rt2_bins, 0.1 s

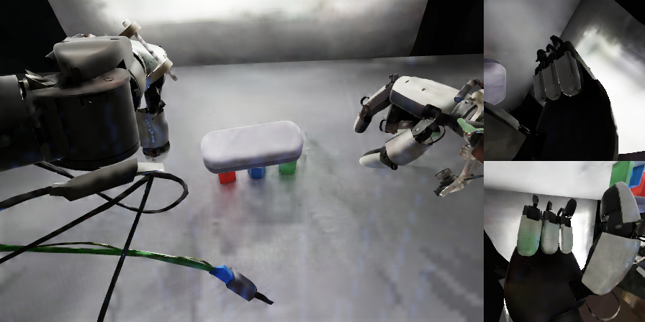R 470 -148 76, 3 70 -72, -100 4 0, 46, tips 16 103 82, 17 32 88, 22 76 16, 40 75 8, 57 72 -1. L 464 179 140, 7 -35 -93, 99 16 2, 84, tips 29 -123 77, 31 -11 80, 18 -74 12, 32 -73 -2, 46 -74 -15. Camera 162 31 483, 57 4 -82, -1 -100 -5

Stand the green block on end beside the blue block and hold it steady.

0 128 127 129 128 128 128 115 128 128 128 128 128 128 128 128 128 128 128 128 128 128 128 128 130 129 128 128 128 10 128 128 128 128 128 128 128 128 128 128 128 128 128 128 128
